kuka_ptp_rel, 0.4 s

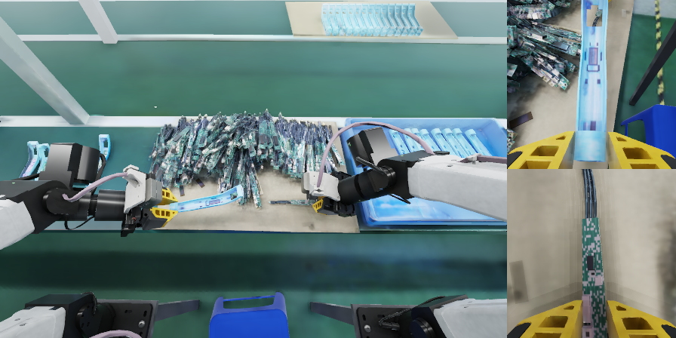R joints 16 94 44 -27 -27 -68, 262 -157 25, 8 50 -86, 100 -6 5, 14. L joints 1 71 32 -34 55 69, 215 178 105, 18 -81 -56, -98 -22 1, 20. Camera 57 -1 559, 49 1 -87, 2 -100 -1

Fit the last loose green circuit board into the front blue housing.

R: PTP_REL {A1 0.09, A2 -3.30, A3 1.75, A4 -3.74, A5 0.21, A6 0.71}
R: GRIP(0.0)
L: GRIP(8.2)
